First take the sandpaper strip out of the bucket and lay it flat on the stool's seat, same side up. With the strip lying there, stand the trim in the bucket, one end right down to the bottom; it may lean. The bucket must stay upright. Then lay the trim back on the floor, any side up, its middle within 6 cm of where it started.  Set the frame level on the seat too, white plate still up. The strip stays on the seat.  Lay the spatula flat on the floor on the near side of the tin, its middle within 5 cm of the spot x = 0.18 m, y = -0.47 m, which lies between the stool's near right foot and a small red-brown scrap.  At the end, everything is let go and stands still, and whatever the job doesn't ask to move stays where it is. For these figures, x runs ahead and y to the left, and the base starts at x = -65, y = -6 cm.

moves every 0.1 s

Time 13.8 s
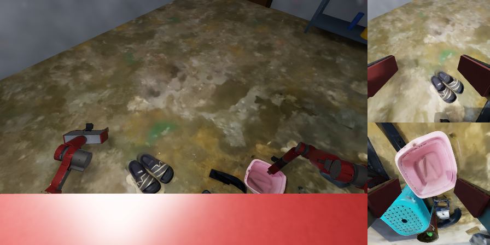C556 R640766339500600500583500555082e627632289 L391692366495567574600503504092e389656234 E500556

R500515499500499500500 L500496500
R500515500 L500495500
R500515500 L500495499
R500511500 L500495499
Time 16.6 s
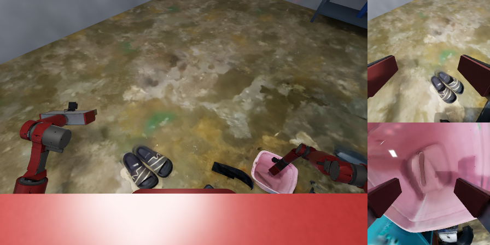C556 R640769339500600501582500557082e626635290 L389658366494567574600503505092e385656249 E500556

R500510500 L500494499
R500512501 L500493499
R500515500 L500496500
R500515500 L500496500
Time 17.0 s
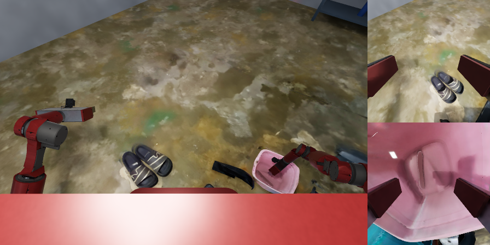C556 R640764339500600501582500557082e625630291 L389648367495567574600503504092e384650254 E500556

R500515500 L500496500
R500515500 L500495500
R501514500 L500495499
R500511500 L500494499
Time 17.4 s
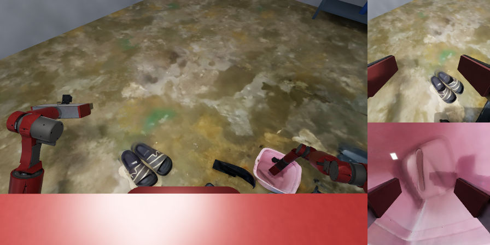C556 R637767340500600501583500556082e622632291 L387645369495567574600503504092e381651260 E500556

R500509500 L500494500
R500510500 L500494500
R500510500 L500495500
R500509500 L500496500
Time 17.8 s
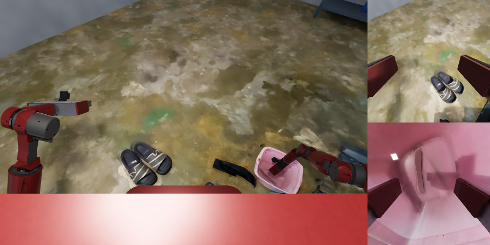C556 R642772336500600501583500556082e626638288 L391646365495567574600503504092e385655260 E500556

R500508500500499500500 L500496499
R500507500 L500496499
R500506500 L500496500
R500506500 L500496500
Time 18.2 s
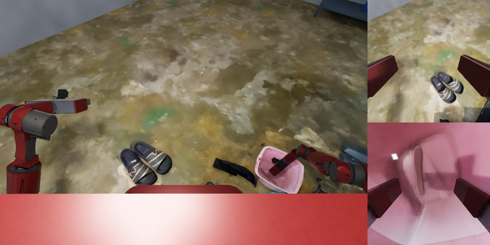C556 R640766340500600501582500557082e624632292 L389637370495567574600503504092e383648267 E500556

R500506500 L500497500
R500505501
R500504500 L500498500
R500504500 L500498499
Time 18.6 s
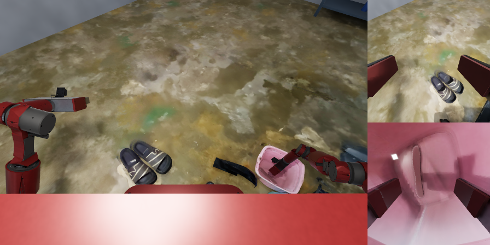C556 R639768343500600501582499557082e623633295 L388636372495567574600503504092e382649271 E500556

R500505500
R500505500
R500505500
R500504500
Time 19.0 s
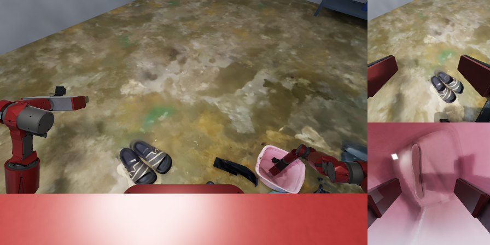C556 R639768343500600501582499557082e622633295 L388635372495567574600503504092e381649272 E500556

R500504501
R500504500
R500505500
R500503500
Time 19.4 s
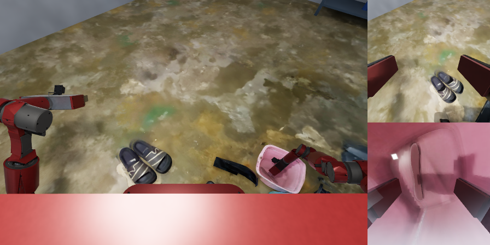C557 R639767339500600501582500557082e622632292 L389632368495567574600503504092e382647270 E500556

hold
hold
hold
hold
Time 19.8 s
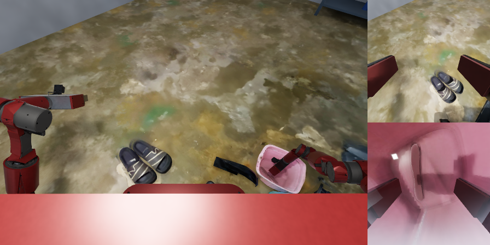C557 R639767339500600501582500557082e622632292 L389632368495567574600503504092e382647270 E500556

hold
hold
hold
R501507500500500500509
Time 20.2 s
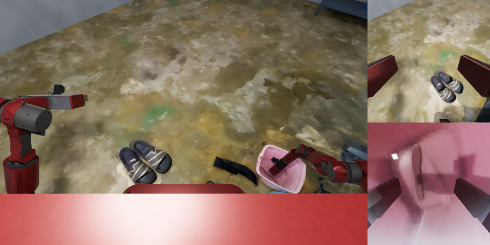C557 R639767339500600501582500557086e622633292 L389632368495567574600503504092e382647271 E500556

R501513499500500500509
R501515499
R501515499
R502515499 L500498501
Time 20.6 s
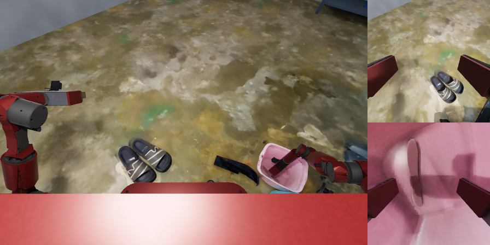C556 R640766340500600501582500557091e623631293 L389626369495567574600503504092e383644275 E500556

R502515499499499500500 L500496500
R501512499 L500495500
R501510499 L500495500
R500508500 L500495499
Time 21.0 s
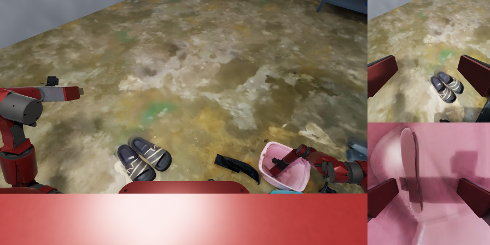C556 R638767341499600500581500558091e622632294 L387623370495567574600503504092e381643281 E500556

R500507500 L500495500
R500507500 L500495500
R500505500500500500460 L500495500
R500502500500500500460 L500497500
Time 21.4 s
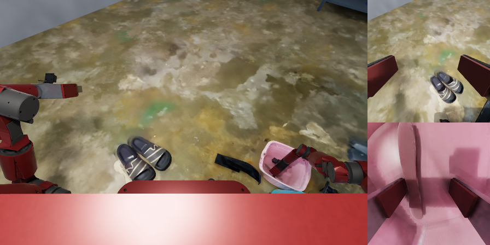C556 R643766343500600500581501559066e627632296 L392619369494567574600503505092e386641283 E500556

R500501500500500500460 L500497500
R500501500500500500460 L499497500
R500500501500500500467
R500500501500500501479
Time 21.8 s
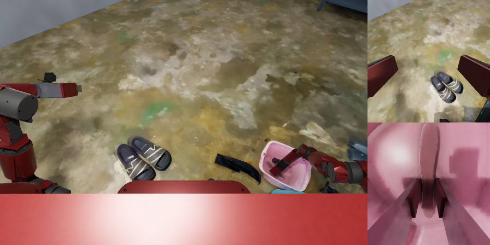C556 R643766344500600500581500559021e627632296 L392619369494567574600503505092e386640283 E500556

R500501500500500500480
R500501499500501500480
R500500500500500500480
R501494500
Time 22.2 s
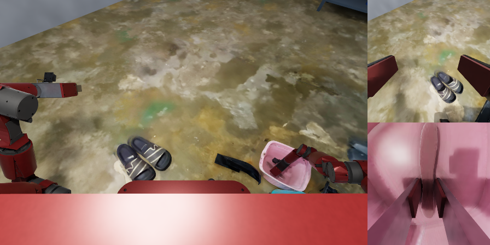C556 R644766343500600500580500559020e627631296 L392619369494567574600503505092e386640283 E500556

R501489499
R501485499
R501485500
R500485499 L500502499
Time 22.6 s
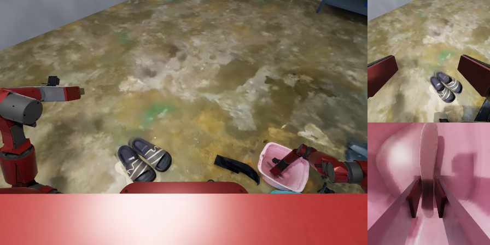C556 R644767344500600500581500558020e626633297 L393624374496567574600503502092e386644284 E500556

R500488499 L500503500
R501488499 L500505500
R502487499 L500506500
R502485498e509533448 L500505499e500505499
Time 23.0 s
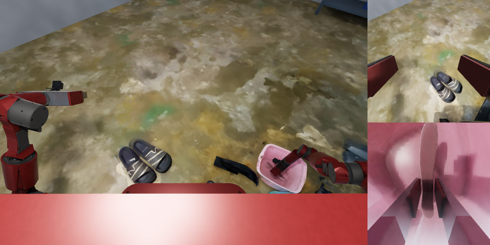C556 R638765342499600501582500558020e621633292 L387627371496568574600503502092e380645277 E500556

R502485498e510543440 L500505499e500508504
R504486491e506529456 L501507501
R502491492 L500504500
R500497498 L500502500
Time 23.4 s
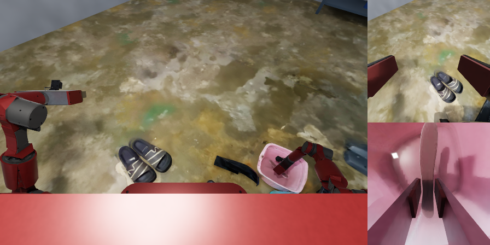C556 R642757339500600500581500558020e626640275 L390625369496567574600503503092e382643275 E500556

hold
hold
hold
R498500499500500501490e500501499
R496495498500499503490e501503493
